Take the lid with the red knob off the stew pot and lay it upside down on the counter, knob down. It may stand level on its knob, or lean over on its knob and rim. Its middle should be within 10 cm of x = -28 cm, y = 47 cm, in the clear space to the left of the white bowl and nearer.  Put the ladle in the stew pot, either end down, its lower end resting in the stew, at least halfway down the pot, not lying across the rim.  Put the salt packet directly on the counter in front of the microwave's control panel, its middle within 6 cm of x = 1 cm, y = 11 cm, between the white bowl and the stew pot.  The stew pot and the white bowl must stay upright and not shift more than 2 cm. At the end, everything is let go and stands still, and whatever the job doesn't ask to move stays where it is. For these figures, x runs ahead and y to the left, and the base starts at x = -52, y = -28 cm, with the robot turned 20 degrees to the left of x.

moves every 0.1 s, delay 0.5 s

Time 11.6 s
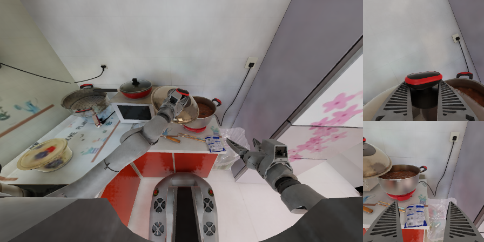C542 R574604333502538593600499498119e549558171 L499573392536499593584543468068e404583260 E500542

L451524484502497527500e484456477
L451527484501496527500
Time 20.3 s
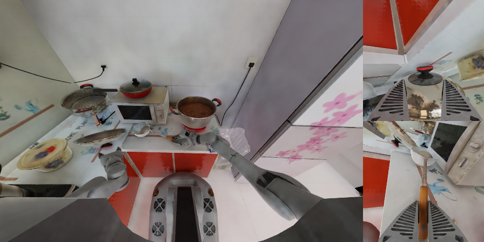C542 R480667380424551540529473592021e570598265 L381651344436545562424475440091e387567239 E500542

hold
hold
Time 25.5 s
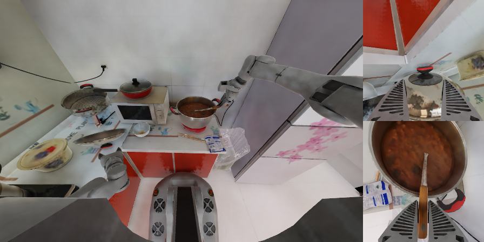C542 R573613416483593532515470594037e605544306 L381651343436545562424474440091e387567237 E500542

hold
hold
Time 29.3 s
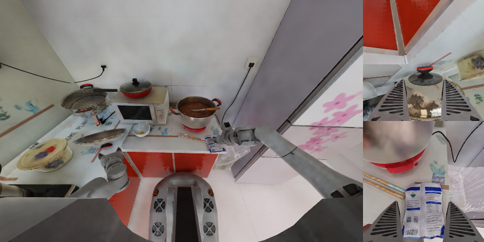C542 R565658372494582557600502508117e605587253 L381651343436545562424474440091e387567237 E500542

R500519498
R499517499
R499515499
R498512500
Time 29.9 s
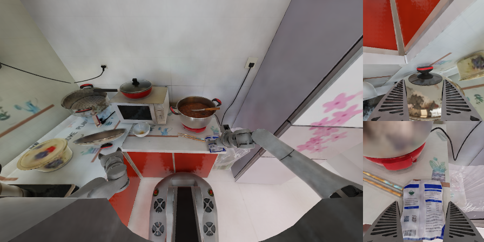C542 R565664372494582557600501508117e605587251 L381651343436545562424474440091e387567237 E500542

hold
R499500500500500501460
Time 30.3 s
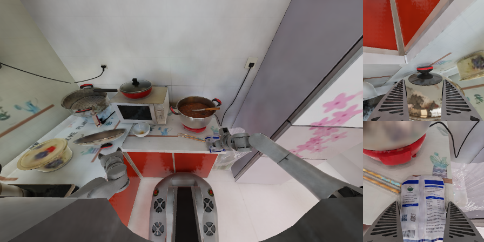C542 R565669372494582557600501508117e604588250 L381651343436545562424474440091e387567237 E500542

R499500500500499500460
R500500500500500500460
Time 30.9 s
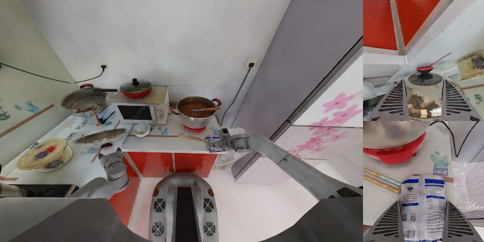C542 R565670372494582557600502508109e604588250 L381651343436545562424474440091e387567237 E500542

hold
R499492500
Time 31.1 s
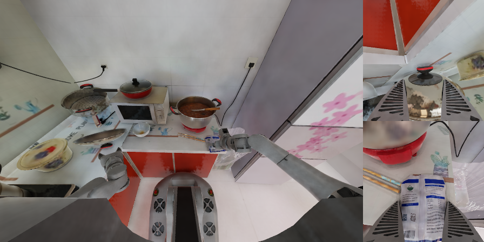C542 R565670372494582557600502508109e604588250 L381651343436545562424474440091e387567237 E500542

R498484499499499500490
R487478498500498500490
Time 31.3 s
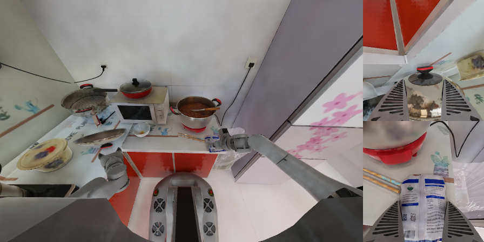C542 R565670372494582557600502508109e603589250 L381651343436545562424474440091e387567237 E500542

R479475498501496500490
R462476497502494500490
R451480495502493500490e478513506
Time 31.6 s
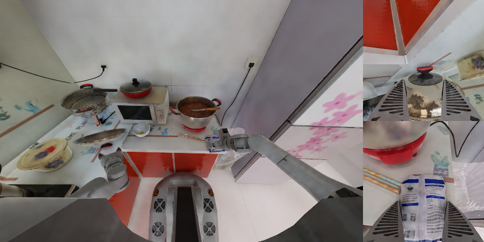C542 R565670371494582557600502508109e603589250 L381651343436545562424474440091e387567237 E500542

R438486495501492501490e469517510
R433490497501492501490
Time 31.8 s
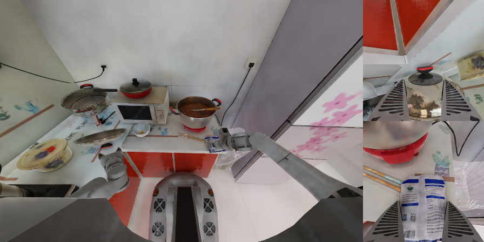C542 R563668370493583556600502509109e603589250 L381651343436545562424474440091e387567237 E500542

R433491504502492501490
R433491509502493501490
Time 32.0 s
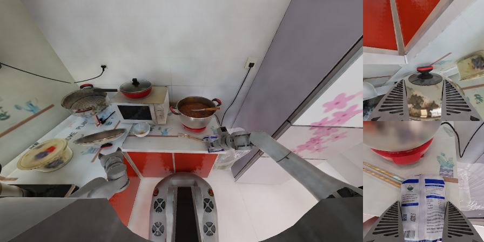C542 R559664368491583555599502512109e602589251 L381651343436545562424474440091e387567237 E500542

R435492513502494500490
R434491514502494500490
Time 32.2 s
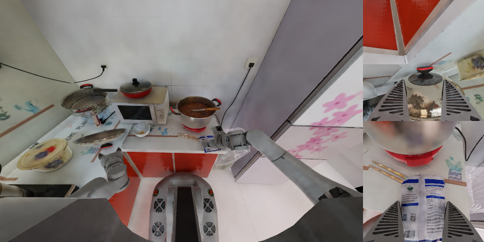C542 R549662366489583555598502517109e598592252 L381651343436545562424474440091e387567237 E500542

R435492518502494501490
R437493523502494501490
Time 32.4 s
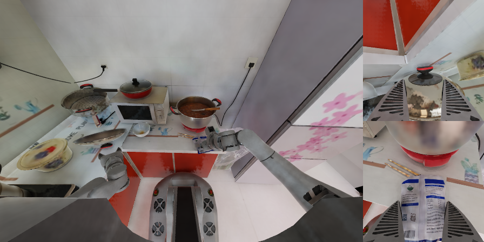C542 R535661364485583554597503523109e592594255 L381651343436545562424474440091e387567237 E500542

R439494531501494501490e452492533
R439493537501495501490e451487536
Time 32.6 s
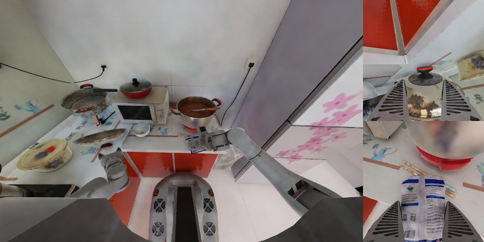C542 R522661364482583553596503528109e585596258 L381651343436545562424474440091e387567237 E500542

R439495538501494501490
R440494542502494501490
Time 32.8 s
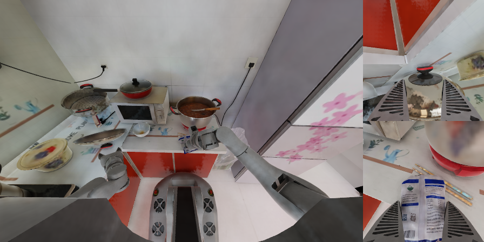C542 R510661366480583552595502532109e577597263 L381651343436545562424474440091e387567237 E500542

R450495544502496501490
R455497539502497501490
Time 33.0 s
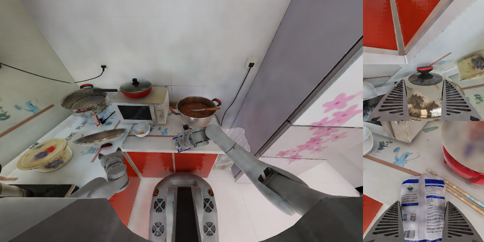C542 R498662370478583552593502536109e569597269 L381651343436545562424474440091e387567237 E500542

R468503530502498501490
R477507521
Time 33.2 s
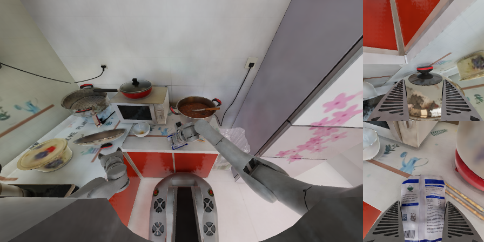C542 R487663375476583550592502540108e560594276 L381651343436545562424474440091e387567237 E500542

R488508513
R493507508
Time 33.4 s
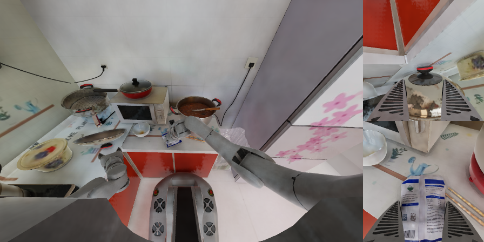C542 R476664382474583549590503543108e552589283 L381651343436545562424474440091e387567237 E500542

R496503506
R498501503
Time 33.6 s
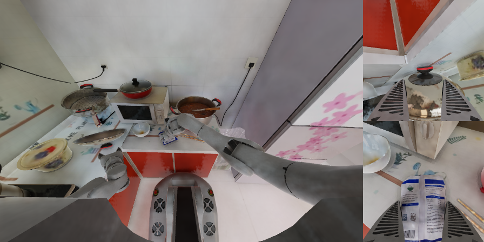C542 R469666388473583548589503545108e546585288 L381651343436545562424474440091e387567237 E500542

R498499503
R498498502
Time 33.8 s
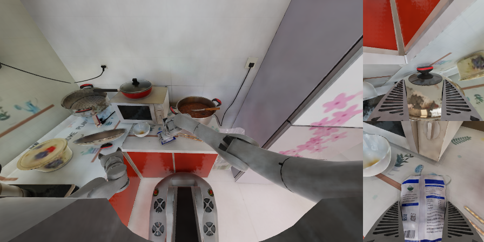C542 R466669390472583548589503546108e543582290 L381651343436545562424474440091e387567237 E500542

R499498502
R499498502
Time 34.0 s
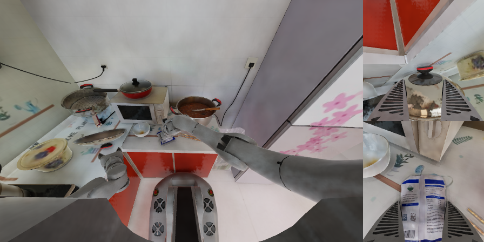C542 R465670391472583549589503545108e542581290 L381651343436545562424474440091e387567237 E500542

R498498502
R498498502
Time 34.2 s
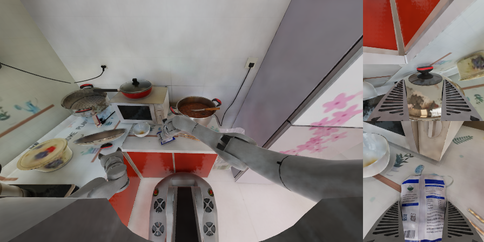C542 R465671392472582549589503545108e541581290 L381651343436545562424474440091e387567237 E500542

R498498502
R499498502
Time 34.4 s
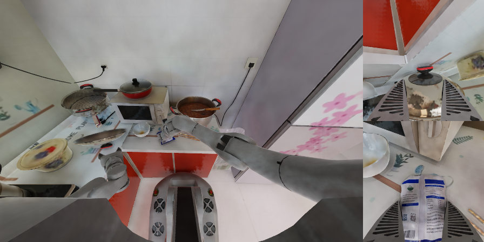C542 R465671392472582549589503545108e541581291 L381651343436545562424474440091e387567237 E500542

R499498502501499500514
R499498502501499500513
R499498501500500500512
R499498502
R500498502
hold
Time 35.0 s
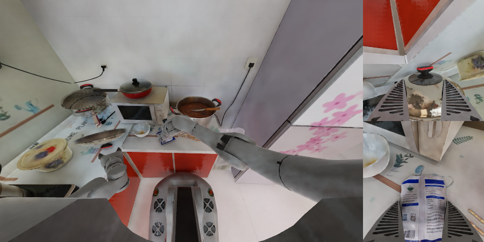C542 R465671392472582549589503546108e541581291 L381651343436545562424474440091e387567237 E500542

hold
R501493500
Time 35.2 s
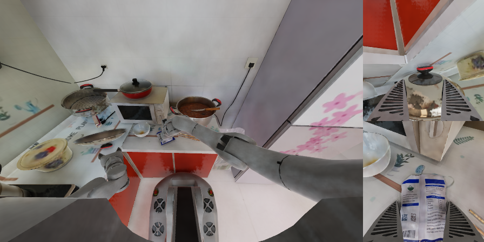C542 R464671392472582549589503546117e541581291 L381651343436545562424474440091e387567237 E500542

R501486499
R503475496501500501500
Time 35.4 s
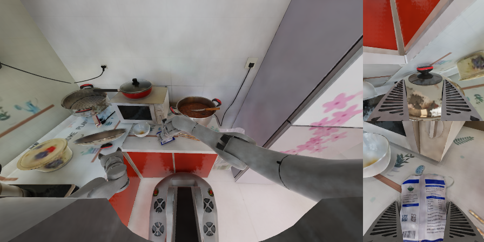C542 R464671392472582549589503546118e541581291 L381651343436545562424474440091e387567237 E500542

R505469492502500501500
R508463485504499502500
R509459481506499503500
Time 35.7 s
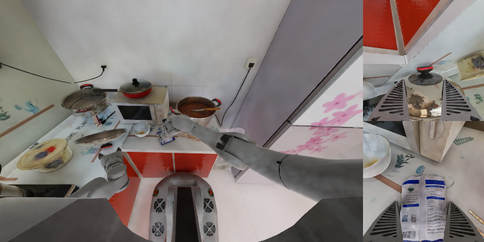C542 R464670392472582549589503546118e541581291 L381651343436545562424474440091e387567237 E500542

R511461479506500503500
R511465479506500503500e511520472
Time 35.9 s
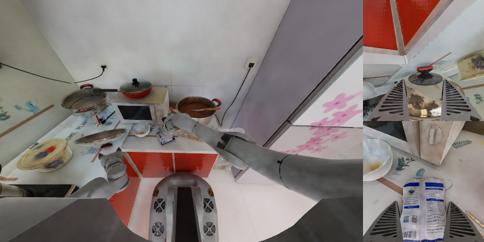C542 R464665392472582550589503546118e542581291 L381651343436545562424474440091e387567237 E500542

R508477483504500503500e506515477
R505488485502500502500
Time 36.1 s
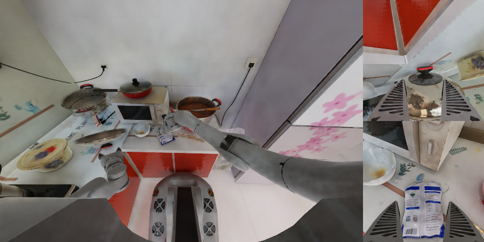C542 R465657391470580552589502546118e545583290 L381651343436545562424474440091e387567237 E500542

R504497492
R503501496
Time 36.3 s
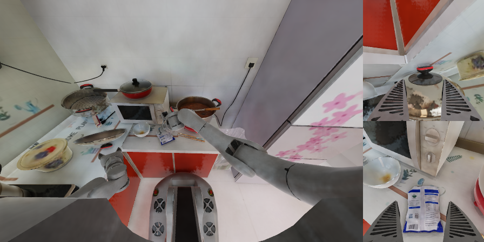C542 R466648388468577556588502547118e549587286 L381651343436545562424474440091e387567237 E500542

R502504498
R502503499
